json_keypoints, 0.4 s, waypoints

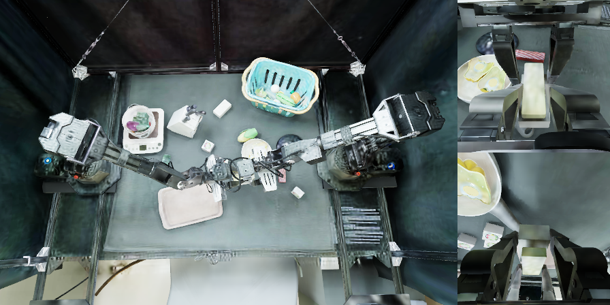R -57 -110 73, -10 47 -88, -98 -22 -1, 37. L -62 -76 104, 14 -88 -45, -99 -16 0, 24. Camera -271 -30 1015, 31 -1 -95, -1 -100 0
{"right": {"points": [-45.0, -165.8, 178.4, -29.3, -103.4, 73.2, -84.7, -115.8, 72.9]}, "left": {"points": [-79.2, 29.3, 158.7, -83.8, -79.8, 104.2, -40.1, -72.8, 104.4]}}

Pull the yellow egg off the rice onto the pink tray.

{"right": {"points": [-44.7, -166.1, 178.6, -47.1, -107.7, 73.3, -66.6, -112.0, 73.2]}, "left": {"points": [-82.7, 51.1, 175.5, -75.6, -55.7, 120.4, -55.9, -52.6, 120.4]}}
